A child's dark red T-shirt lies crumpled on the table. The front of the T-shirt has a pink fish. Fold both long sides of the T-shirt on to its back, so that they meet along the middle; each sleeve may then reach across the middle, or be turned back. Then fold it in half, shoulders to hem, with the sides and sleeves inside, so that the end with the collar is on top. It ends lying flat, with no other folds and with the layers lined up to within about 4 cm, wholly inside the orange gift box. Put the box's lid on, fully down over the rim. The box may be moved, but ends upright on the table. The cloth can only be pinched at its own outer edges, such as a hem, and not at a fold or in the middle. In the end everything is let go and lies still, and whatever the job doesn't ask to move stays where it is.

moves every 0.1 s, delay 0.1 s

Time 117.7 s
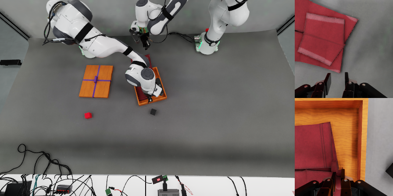C570 R495731334500600500526500404012e404611391 L488710437500600501453499588030e586576432

L502498499
L502498499
L502498499
L502498499
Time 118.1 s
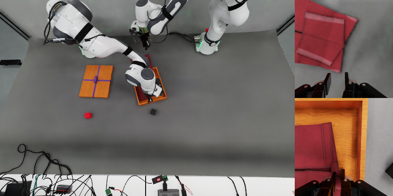C570 R495731334500600500527500404012e404611391 L488710437500600501453499588030e586576432

L502498499
L502498499
L502498499
L502498499
L502499499
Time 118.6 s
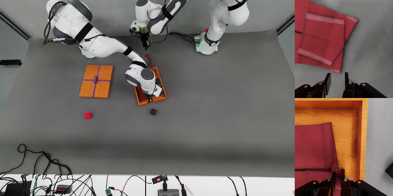C570 R495731334500600500527500404012e404611391 L488710437500600500453500588030e586576432

L502500500
L502501500
L502501501
hold
